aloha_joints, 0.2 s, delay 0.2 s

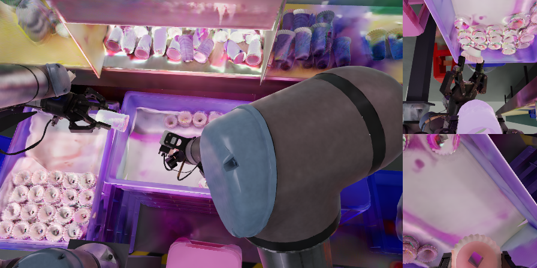R joints 120 -50 131 -199 -74 -11, 373 142 -75, 26 46 -85, -72 68 14, 57. L joints 106 -65 116 -94 -149 142, 403 323 82, -13 -93 -34, 99 -13 0, 42. Camera 72 3 751, 41 7 -91, 9 -100 -4
[1.850, -1.136, 2.027, -1.635, -2.602, 2.483, 0.48, 2.088, -0.870, 2.283, -3.469, -1.296, -0.187, 0.65]

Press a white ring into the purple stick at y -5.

[1.850, -1.136, 2.027, -1.635, -2.602, 2.483, 0.02, 1.861, -0.508, 2.199, -4.464, -0.633, -0.267, 0.20]
